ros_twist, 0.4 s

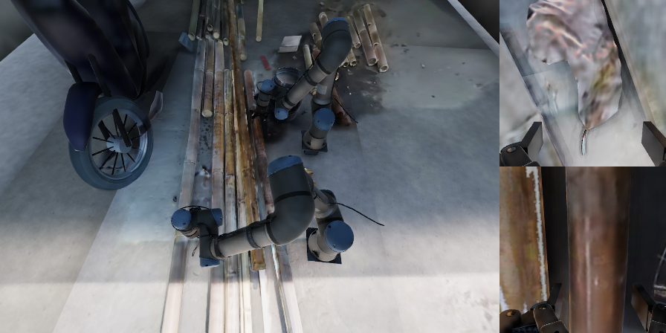R 388 -462 108, 16 3 -99, -97 -20 -16, 66. L 642 342 97, 0 0 -100, -98 22 0, 88. Camera 355 541 1191, 4 -50 -86, -100 -9 0

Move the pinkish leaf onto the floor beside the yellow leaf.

right_twist: {linear: {x: 0.000, y: 0.000, z: 0.000}, angular: {x: 0.00, y: 0.00, z: 0.00}}
right_gripper: {position: 0.066}
left_twist: {linear: {x: 0.002, y: 0.002, z: -0.032}, angular: {x: 0.00, y: 0.01, z: -0.03}}
left_gripper: {position: 0.088}
